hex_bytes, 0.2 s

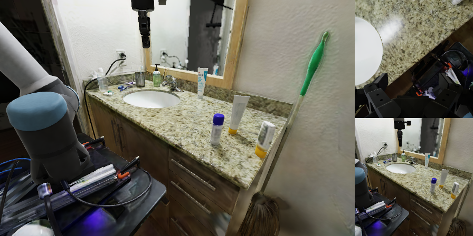R -113 11 611, 3 100 1, 12 1 -99, 85. Camera 328, 1 45 89, 100 -2 0

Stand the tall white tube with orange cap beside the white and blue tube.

9A18188AE8198C6813003
